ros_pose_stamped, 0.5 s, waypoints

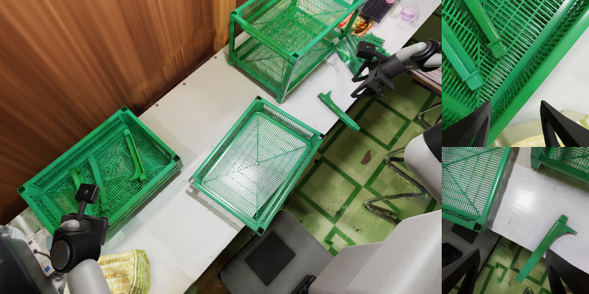R 298 -424 202, 37 36 -86, 49 -86 -14, 63. L 508 364 124, 20 -20 -96, -77 -64 -3, 47. Camera 216 195 861, 29 -27 -92, -68 -73 0
right_pose: {position: {x: 0.2982, y: -0.4243, z: 0.2024}, orientation: {x: -0.936, y: -0.230, z: -0.232, w: 0.134}}
right_gripper: {position: 0.0634}
left_pose: {position: {x: 0.5076, y: 0.3642, z: 0.1238}, orientation: {x: 0.895, y: -0.422, z: 0.135, w: 0.048}}
left_gripper: {position: 0.0468}

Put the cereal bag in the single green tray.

right_pose: {position: {x: 0.2589, y: -0.4433, z: 0.1516}, orientation: {x: -0.969, y: -0.080, z: -0.227, w: 0.058}}
right_gripper: {position: 0.0654}
left_pose: {position: {x: 0.4578, y: 0.3933, z: 0.1233}, orientation: {x: 0.742, y: -0.668, z: 0.030, w: 0.049}}
left_gripper: {position: 0.0475}
